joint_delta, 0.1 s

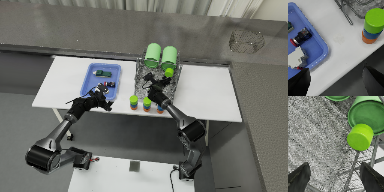R joints 39 103 -84 -53 49 29, 447 -113 221, 77 -17 -61, 31 -74 60, 65. L joints -13 70 -48 -13 35 33, 308 194 203, 59 -25 -77, -56 -81 -17, 74. Camera -142 -44 1011, 52 3 -85, 9 -100 2

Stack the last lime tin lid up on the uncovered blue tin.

R456543450448497805501 L500500500500500500501
